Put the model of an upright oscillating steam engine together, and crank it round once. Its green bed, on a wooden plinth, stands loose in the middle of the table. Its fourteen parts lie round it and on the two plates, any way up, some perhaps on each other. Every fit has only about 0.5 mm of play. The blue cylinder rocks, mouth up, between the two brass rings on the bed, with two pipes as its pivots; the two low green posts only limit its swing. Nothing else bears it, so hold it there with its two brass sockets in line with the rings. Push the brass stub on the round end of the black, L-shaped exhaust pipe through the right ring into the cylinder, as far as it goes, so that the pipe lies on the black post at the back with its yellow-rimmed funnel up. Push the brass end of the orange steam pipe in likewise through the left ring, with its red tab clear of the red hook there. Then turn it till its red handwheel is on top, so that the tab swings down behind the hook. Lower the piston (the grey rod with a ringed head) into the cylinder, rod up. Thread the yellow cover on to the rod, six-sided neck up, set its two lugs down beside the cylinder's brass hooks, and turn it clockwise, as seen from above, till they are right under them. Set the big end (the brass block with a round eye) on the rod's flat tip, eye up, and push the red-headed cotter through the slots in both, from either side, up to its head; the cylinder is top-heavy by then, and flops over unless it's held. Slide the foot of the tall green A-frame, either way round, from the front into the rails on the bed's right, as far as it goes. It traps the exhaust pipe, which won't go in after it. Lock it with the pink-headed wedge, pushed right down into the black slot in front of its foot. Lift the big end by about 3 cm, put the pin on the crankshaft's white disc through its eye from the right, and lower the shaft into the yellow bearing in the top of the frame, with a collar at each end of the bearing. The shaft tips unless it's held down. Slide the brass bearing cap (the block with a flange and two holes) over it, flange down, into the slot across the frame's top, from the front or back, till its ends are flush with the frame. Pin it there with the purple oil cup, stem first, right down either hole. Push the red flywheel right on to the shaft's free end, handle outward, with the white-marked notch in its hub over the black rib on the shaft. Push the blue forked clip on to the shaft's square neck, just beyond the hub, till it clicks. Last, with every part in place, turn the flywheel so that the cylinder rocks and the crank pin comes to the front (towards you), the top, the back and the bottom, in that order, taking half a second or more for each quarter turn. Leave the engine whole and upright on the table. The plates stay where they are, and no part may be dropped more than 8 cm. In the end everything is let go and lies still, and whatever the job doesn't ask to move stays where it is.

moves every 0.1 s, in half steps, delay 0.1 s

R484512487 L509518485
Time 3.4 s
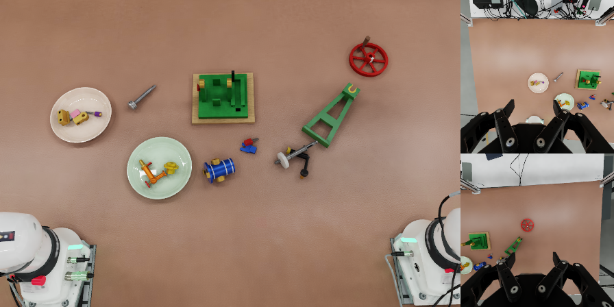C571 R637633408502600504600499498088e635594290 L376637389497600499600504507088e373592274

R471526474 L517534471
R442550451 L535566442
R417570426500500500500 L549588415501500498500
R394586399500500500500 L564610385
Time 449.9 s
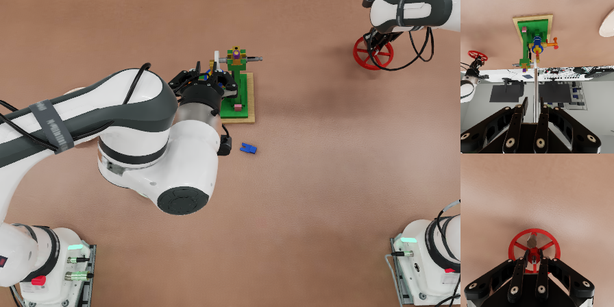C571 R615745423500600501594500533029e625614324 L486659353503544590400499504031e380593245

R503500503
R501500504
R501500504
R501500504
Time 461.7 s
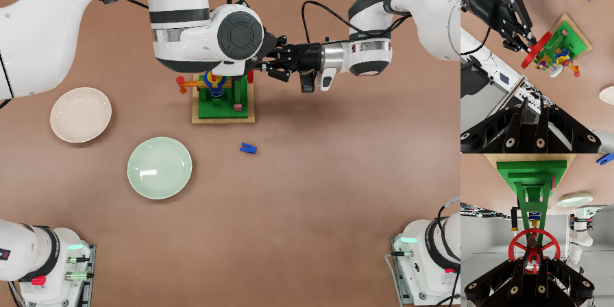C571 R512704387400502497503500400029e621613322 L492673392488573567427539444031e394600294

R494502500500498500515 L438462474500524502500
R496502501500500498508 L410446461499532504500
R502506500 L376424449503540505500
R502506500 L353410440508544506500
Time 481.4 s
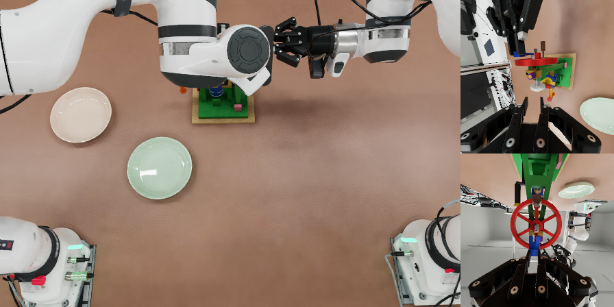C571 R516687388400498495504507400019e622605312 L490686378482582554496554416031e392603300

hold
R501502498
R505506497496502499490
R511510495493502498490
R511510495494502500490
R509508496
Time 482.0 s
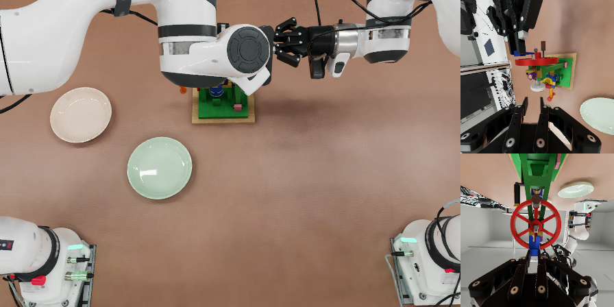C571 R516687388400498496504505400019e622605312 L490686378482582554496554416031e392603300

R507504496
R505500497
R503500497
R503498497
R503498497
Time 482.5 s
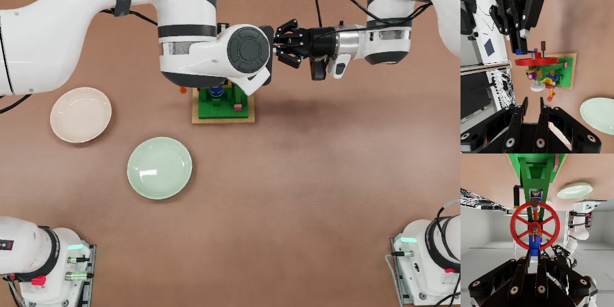C571 R517688388400499496504504400019e622605312 L490686378482582554496554416031e392603300

R502496500
R502496500
R502496501
hold
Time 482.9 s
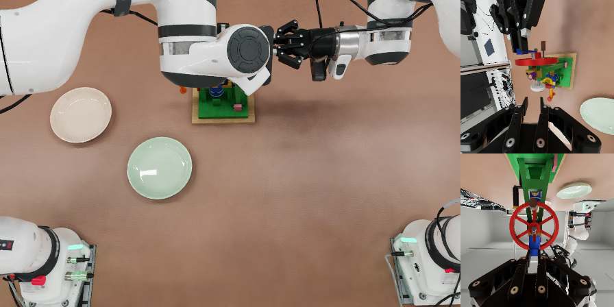C571 R517688387400499496504504400019e622605312 L490686378482582554496554416031e392603300

hold
hold
hold
hold
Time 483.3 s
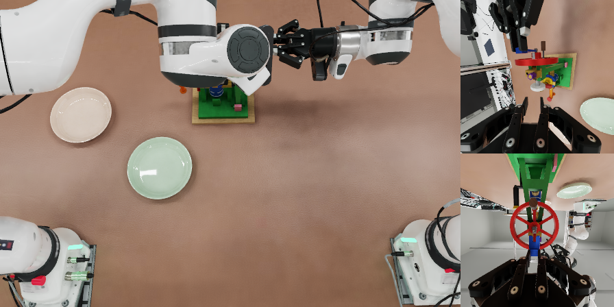C571 R518688387400499496504504400019e622605311 L490686378482582554496554416031e392603300

hold
R498502500500500498490
hold
R500504500501502496490
R500506500
R500508502
R499510502
R499510502
R499512502
R497516503
R495518503
R495516505
R495516505
R495514505
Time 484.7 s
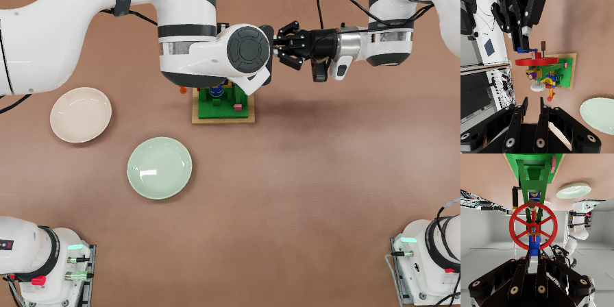C571 R518689387400499496504503400019e622605311 L490686378482582554496554416031e392603300

R495514505
R495514505
R495512505
R495508503
R495506503
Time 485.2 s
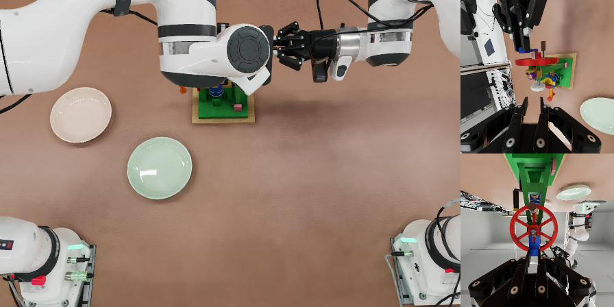C571 R518690387400500497503503400019e622605311 L490686378482582554496554416031e392603300

R495504503
R497504505
R497502505
R497500505
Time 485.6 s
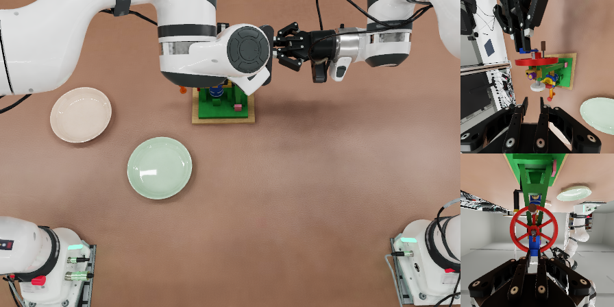C571 R518690387400501497503504400019e622605312 L490686378482582554496554416031e392603300

R497498505
R497498503
R497498505
R499498504
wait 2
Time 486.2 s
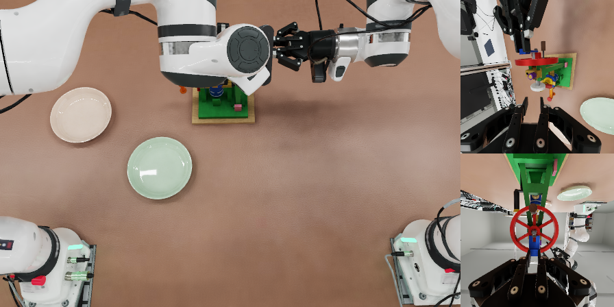C571 R517690387400500497503504400019e622605312 L490686378482582554496554416031e392603300

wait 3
R500504500
R498508499
R498512499
R498514499
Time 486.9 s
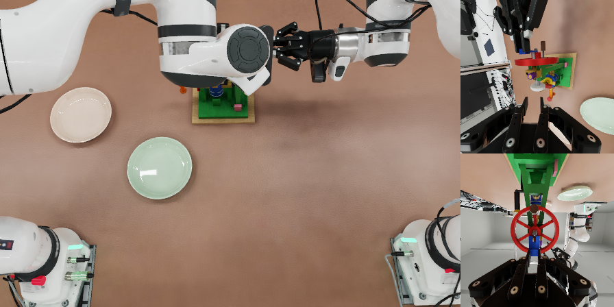C571 R517691387400500497503504400019e622605312 L489686378482582554496554416031e392603300

R498516499
R498518499
R498518500
R500520500
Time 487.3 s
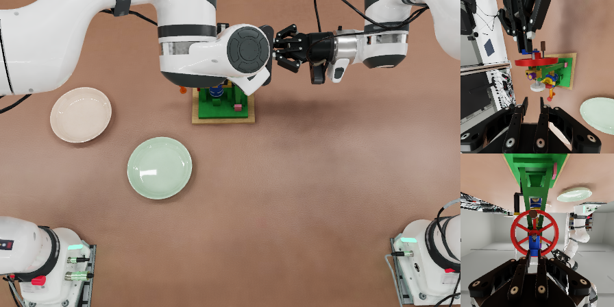C571 R517693387400501497503503400019e621606314 L489686378482582554496554416031e392603300

R500520500
R500522500
R500516500
R498510499
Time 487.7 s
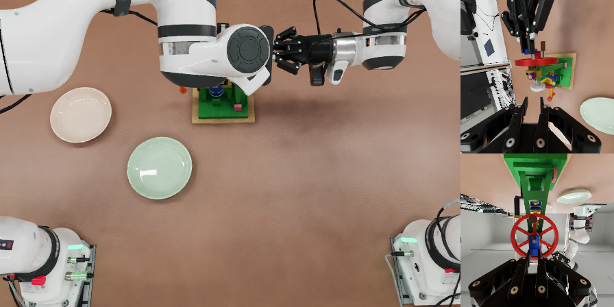C571 R517695387400501497503503400019e621607315 L490686378482582554496554416031e392603300

R500508498
R500508498
R500508498
R500508498
R500508498
R500508498
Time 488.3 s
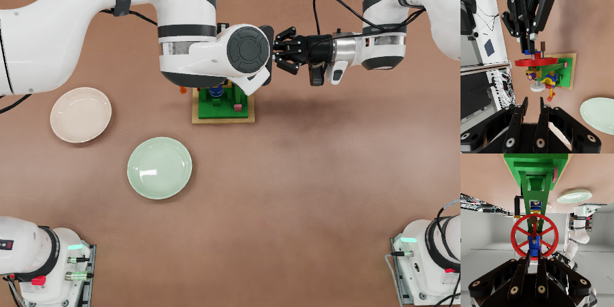C571 R517695387400500497503504400019e621607315 L490686378482582554496554416031e392603300

R500508498
R500508498
R500508498
R500508498
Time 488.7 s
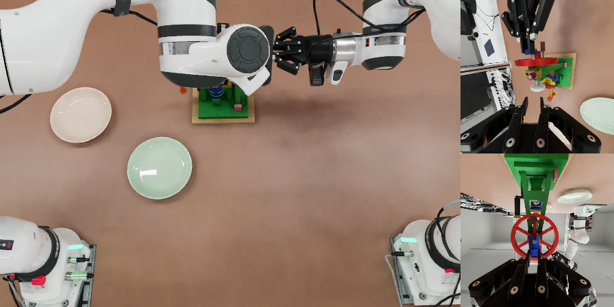C571 R517695387400500497503504400019e621608315 L490686378482582554496554416031e392603300

R500506498
R500506498
R500506498
R500506498500500498521
R500506498500500498521
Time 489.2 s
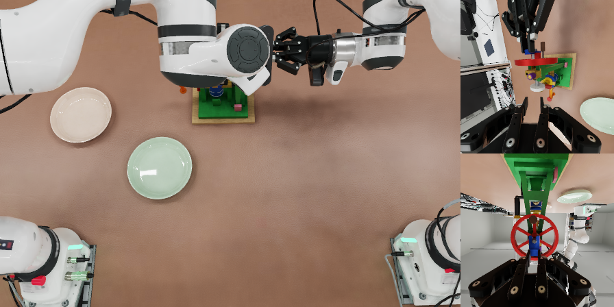C571 R517695387400500497503504400019e621608316 L490686378482582554496554416031e392603300

R500506498500500498521
R500502498500500500512
R500492502
R501484504
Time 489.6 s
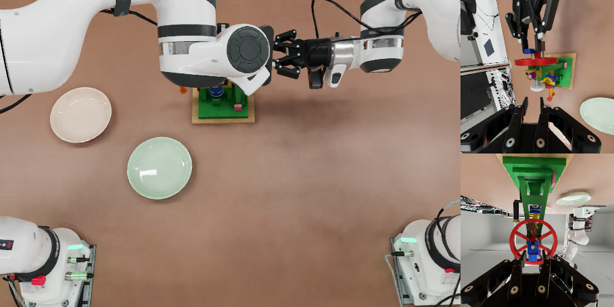C571 R517699387400501497503504400040e621609316 L490686378482582554496554416031e392603300

R501480504
R502484501
R504488499
R505490497
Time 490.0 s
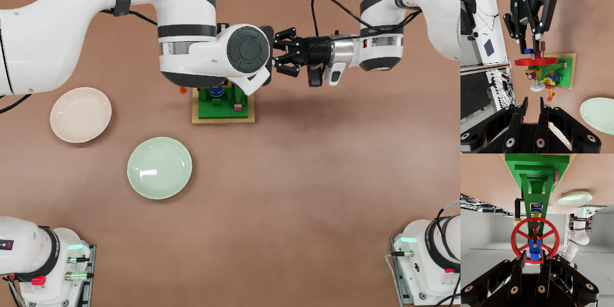C571 R516697388400500497503505400040e620609317 L490686378482582554496554416031e392603300

R505492495
R505494495
R505496495
R505498495
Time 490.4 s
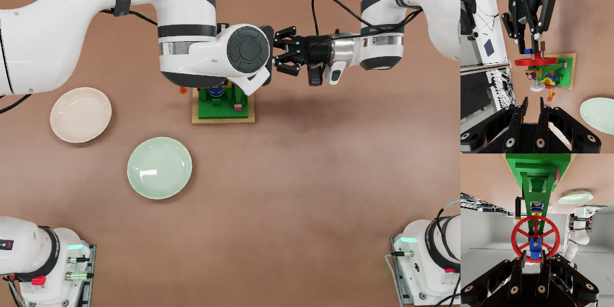C571 R516696388400500497503505400040e621608316 L490686378482582554496554416031e392603300

R505500495
R517500494
R528498495
R559496497
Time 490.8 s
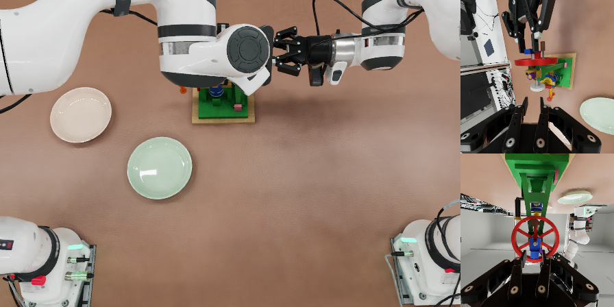C571 R517697388400500497503504400040e621608316 L490686378482582554496554416031e392603300

R586496499
R607538498498498500500
R614580494496498499500
R574614492494498500500
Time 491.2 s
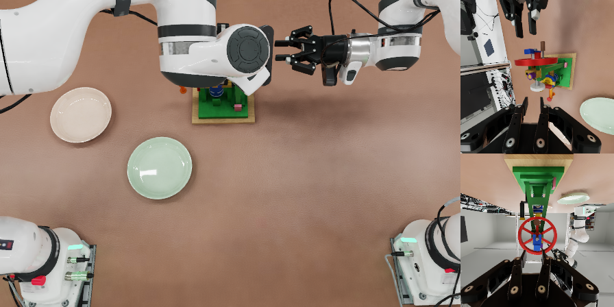C571 R529698389400500499501503400040e624607316 L490686378482582554496554416031e392603300

R529634491
R475608490499494502500
R442576492502492501500
R445540502504492501500
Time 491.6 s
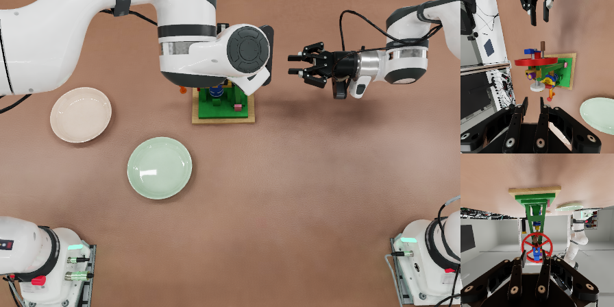C571 R537713387400501501499498400040e626612322 L490686378482582554496554416031e392603300

R455516511506494500500
R471508516506498500500
R482510517
R487514514
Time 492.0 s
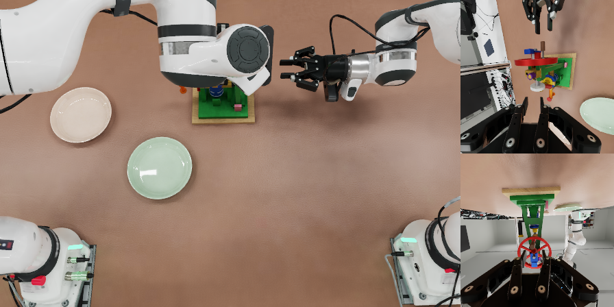C571 R532714386400499499501498400040e625615325 L490686378482582554496554416031e392603300

R486516512
R486516512
R488516509
R491512506
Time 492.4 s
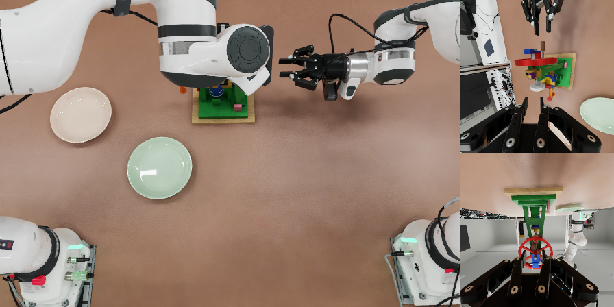C571 R531715388400500499501499400040e624615325 L490686378482582554496554416031e392603300

R497508503
hold
hold
R502494500
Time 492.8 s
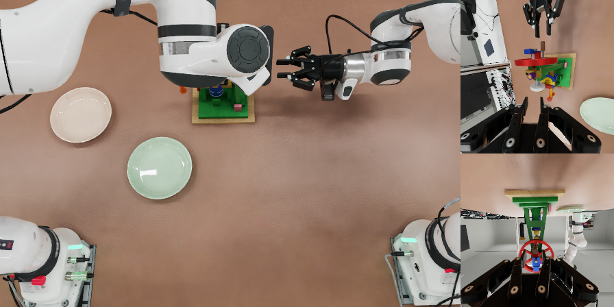C571 R530717388400500499501500400040e624617327 L490686378482582554496554416031e392603300

R502494500
R503494497
R503496497
R503496497
R503496497
R503496497
R503496497
R487496497
R472496497
R458496496
R449498494
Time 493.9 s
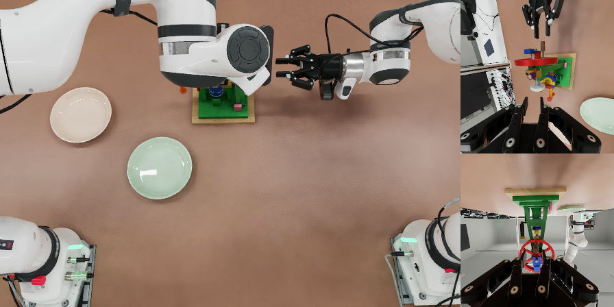C571 R529716388400499499501500400040e623617327 L490686378482582554496554416031e392603300

R454500497
R461502500
R476502504
R487504505
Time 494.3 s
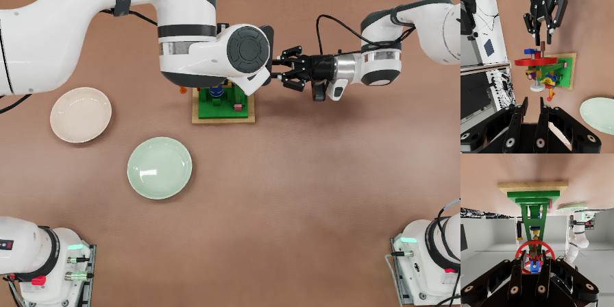C571 R523715387400499499501500400040e621617326 L490686378482582554496554416031e392603300

R493504506
R493506506
R493506506
R493506506
R493504506
R495504503
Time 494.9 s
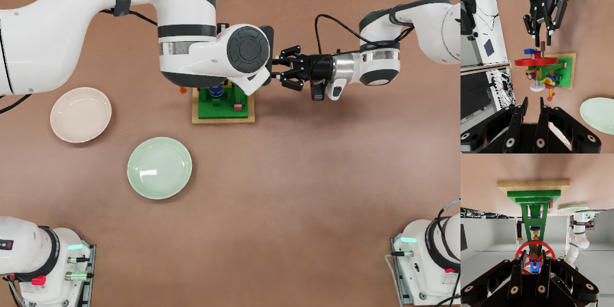C571 R522715388400500499501500400040e621617326 L490686378482582554496554416031e392603300

R495506503
R497506503
R499506502
R500504502
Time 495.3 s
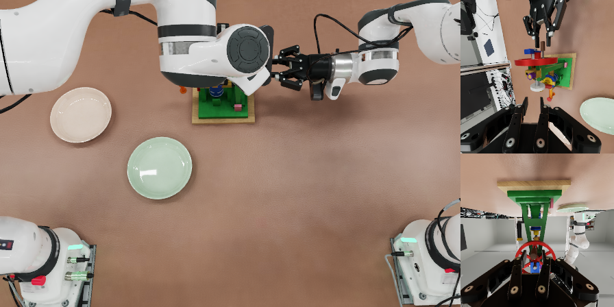C571 R521715388400500499501501400040e621617326 L490686378482582554496554416031e392603300

hold
hold
hold
hold
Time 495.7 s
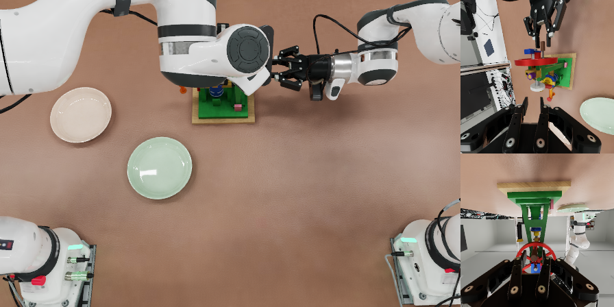C571 R521716388400500499501500400040e621618327 L490686378482582554496554416031e392603300

hold
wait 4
R501498498500498500460
R501498498500498500460
R501498498500498500462
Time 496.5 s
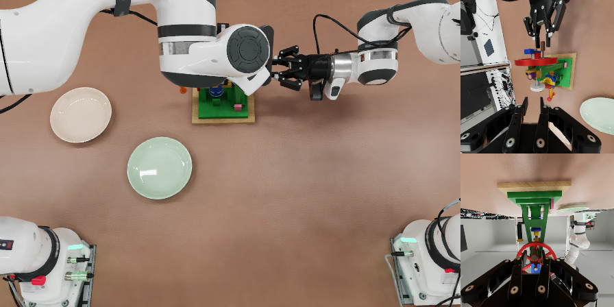C571 R521716388400500499501500400031e621618327 L490686378482582554496554416031e392603300

R501498498500498500477
R501498498500498500485
R501498498500498500485
R501498498500498500485
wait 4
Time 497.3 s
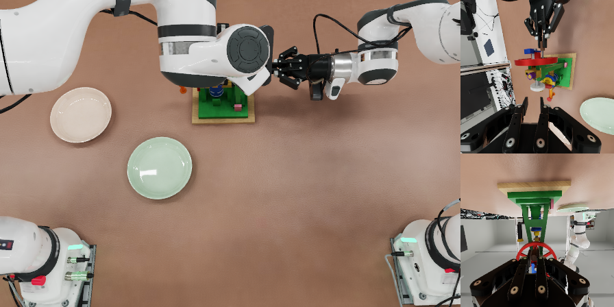C571 R521716388400500499501499400016e621618327 L490686378482582554496554416031e392603300

hold
hold
hold
hold
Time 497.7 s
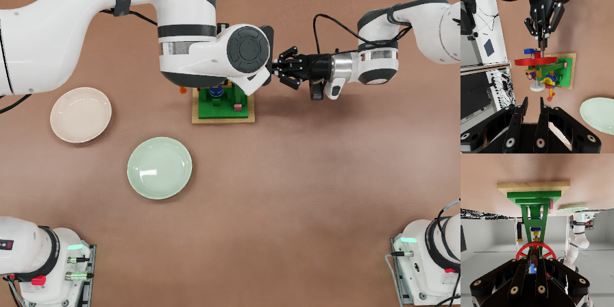C571 R522716388400500498502499400016e621618327 L490686378482582554496554416031e392603300

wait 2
R499498496
R500498494
R500498485
R501498479
R500496469
R502494460
R503488454
R504482450
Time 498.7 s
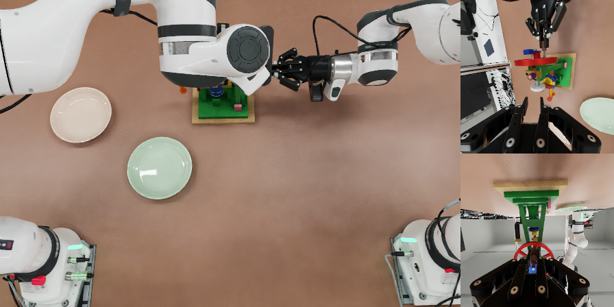C571 R521716386400499497503499400016e621617326 L490686378482582554496554416031e392603300

R504476450
R502472452
R501468456
R502464460504506499490
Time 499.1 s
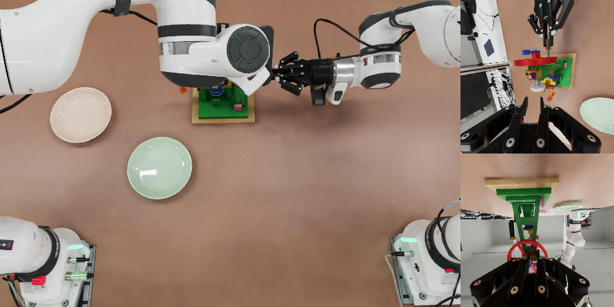C571 R522713381400500496504498400016e621614323 L490686378482582554496554416031e392603300

R501462465504506499490
R500460469502506500490
R500458477502508500490
R499458482500508500490
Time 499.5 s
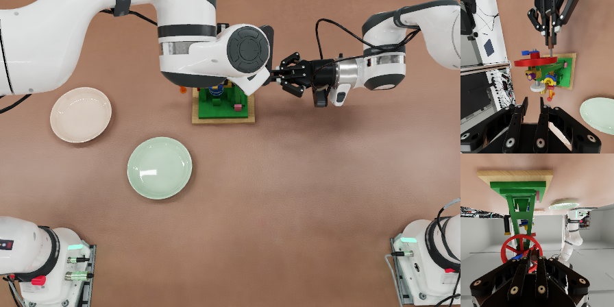C571 R522709377400500495505500400016e622610319 L490686378482582554496554416031e392603300

R501458487500508500490
R500458494500508500490
R502460500500508500490
R501460504498508500490
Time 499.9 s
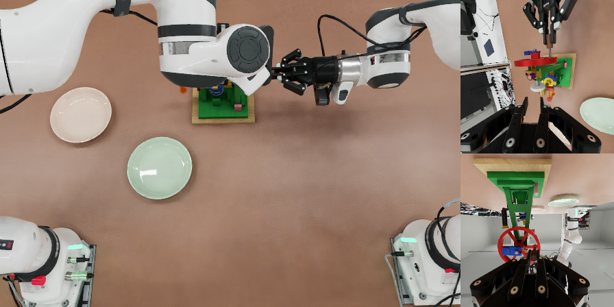C571 R522703376400500495505501400016e622607315 L490686378482582554496554416031e392603300

R502464508498508499490
R501466512498508499490
R502468516500508498490
R501470520500508498490
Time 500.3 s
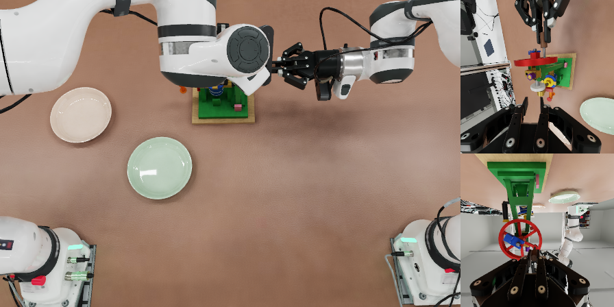C571 R522697377400499495505500400016e623605312 L490686378482582554496554416031e392603300

R501472527500508498490
R500474531500506500490
R499478537500506500490
R500480539
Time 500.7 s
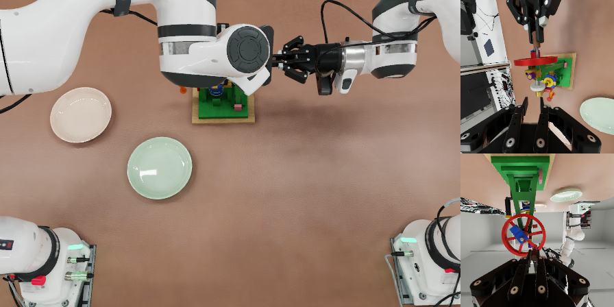C571 R522694380400500496504500400016e623604310 L490686378482582554496554416031e392603300

R501486543
R501490545
R500496548
R501500551
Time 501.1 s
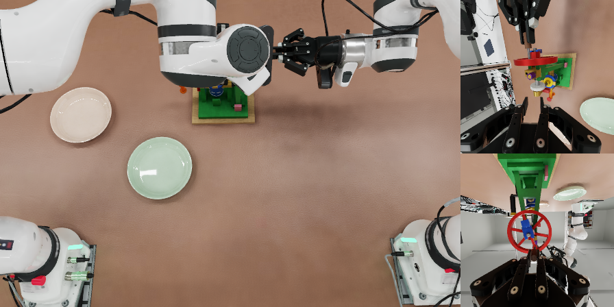C571 R521692384400500497503500400016e623604311 L490686378482582554496554416031e392603300

R501506553
R502510555
R501516553
R501522553
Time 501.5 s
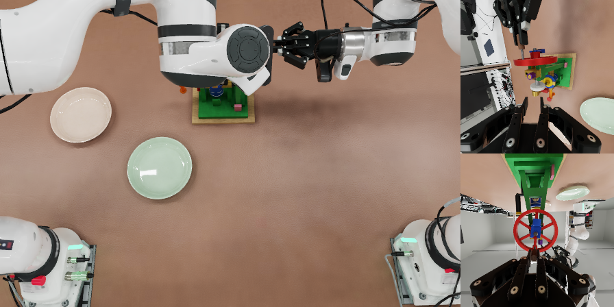C571 R521691389400500497503500400016e623606313 L490686378482582554496554416031e392603300

R501528551
R500534549
R501538545
R500542541
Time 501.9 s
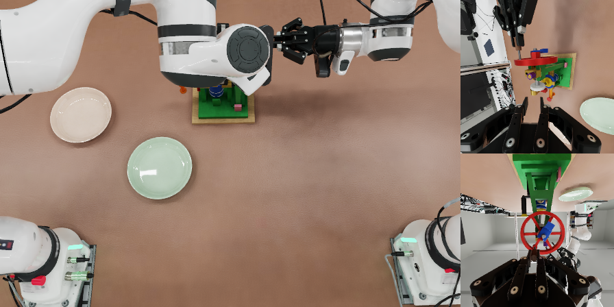C571 R521694394400500497503500400016e623609317 L490686378482582554496554416031e392603300

R501546535
R502548531
R500552525
R501552520
